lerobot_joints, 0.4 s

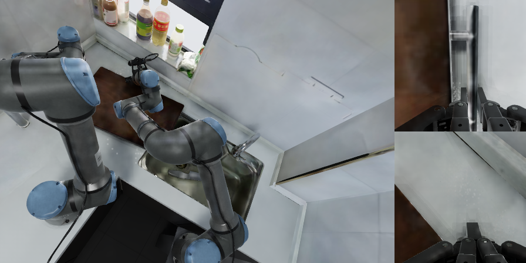R joints -41 -147 -70 -14 88 2, 708 321 215, 44 46 -77, 72 -70 0, 0. L joints -53 -117 -104 -49 90 -143, 550 523 211, 0 0 -100, 1 100 0, 13. Camera 4 0 1210, 48 -11 -87, 31 -91 28
{"right_j1.pos": -41.0, "right_j2.pos": -146.8, "right_j3.pos": -69.5, "right_j4.pos": -13.9, "right_j5.pos": 88.2, "right_j6.pos": 1.7, "right_grip.pos": 1, "left_j1.pos": -53.1, "left_j2.pos": -116.9, "left_j3.pos": -104.5, "left_j4.pos": -48.9, "left_j5.pos": 90.0, "left_j6.pos": -143.3, "left_grip.pos": 15}

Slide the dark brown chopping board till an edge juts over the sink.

{"right_j1.pos": -41.3, "right_j2.pos": -145.3, "right_j3.pos": -72.7, "right_j4.pos": -12.2, "right_j5.pos": 88.4, "right_j6.pos": 1.5, "right_grip.pos": 0, "left_j1.pos": -54.3, "left_j2.pos": -118.5, "left_j3.pos": -101.8, "left_j4.pos": -50.0, "left_j5.pos": 90.0, "left_j6.pos": -140.3, "left_grip.pos": 0}
